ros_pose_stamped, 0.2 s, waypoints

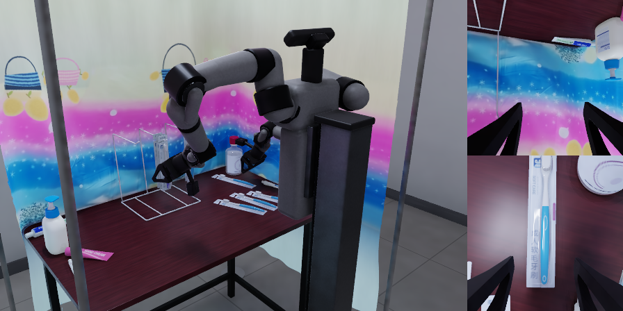R 520 -238 77, 49 11 -86, 24 -97 1, 55. L 353 298 242, 75 35 -57, -42 91 0, 55. Camera -844 991 811, 72 -61 -34, -65 -76 0
right_pose: {position: {x: 0.5198, y: -0.2378, z: 0.0772}, orientation: {x: -0.958, y: -0.119, z: -0.261, w: 0.025}}
right_gripper: {position: 0.0547}
left_pose: {position: {x: 0.3528, y: 0.2980, z: 0.2418}, orientation: {x: -0.188, y: 0.866, z: 0.101, w: 0.453}}
left_gripper: {position: 0.0551}

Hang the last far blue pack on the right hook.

right_pose: {position: {x: 0.5290, y: -0.2343, z: 0.0573}, orientation: {x: -0.957, y: -0.123, z: -0.259, w: 0.030}}
right_gripper: {position: 0.0558}
left_gripper: {position: 0.0561}
